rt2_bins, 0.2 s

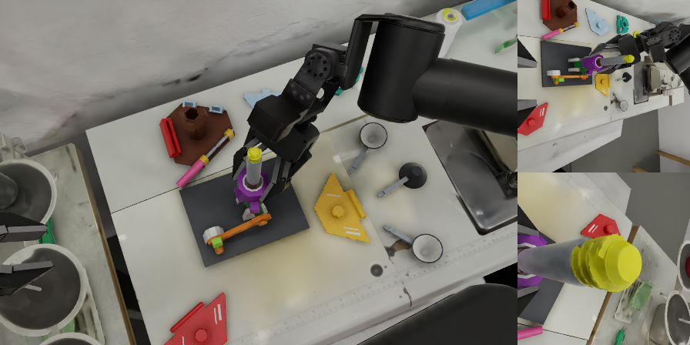R 361 -37 134, -31 64 -71, 89 46 3, 46. L 318 223 334, -6 -71 -70, -100 9 0, 32. Camera 148 47 799, 32 -14 -94, -39 -92 0

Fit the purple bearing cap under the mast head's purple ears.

0 129 128 126 128 128 128 254 128 128 128 128 128 128 175
